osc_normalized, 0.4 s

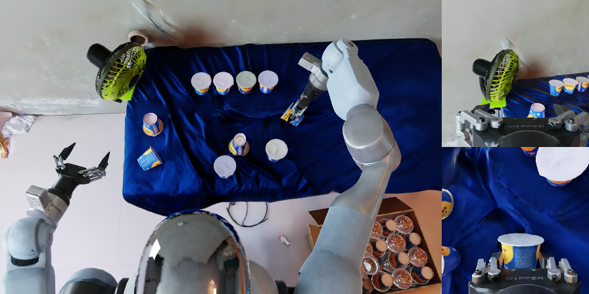R 622 -279 27, -11 29 -95, 82 -51 -25, 57. L 415 328 209, 91 -26 -31, -27 -96 2, 104. Camera -3 -31 1159, 41 0 -91, 1 -100 0

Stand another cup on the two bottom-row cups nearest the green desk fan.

[0.001, 0.007, 0.154, 0.006, -0.004, 0.000, 0.49, 0.000, 0.000, 0.000, 0.000, 0.000, 0.000, -1.00]
